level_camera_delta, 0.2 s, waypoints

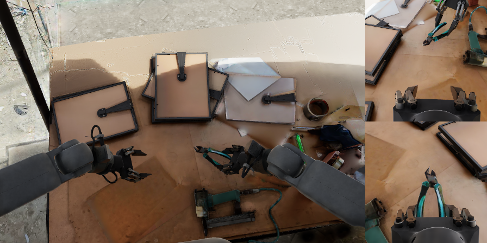R 131 1146 316, -51 83 24, 44 1 90, 57. L -119 1086 281, 62 77 17, 27 0 -96, 70. Camera 1207, 0 93 37, 100 0 0

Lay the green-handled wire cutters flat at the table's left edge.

R430487503502466501467 L512504503500500500499
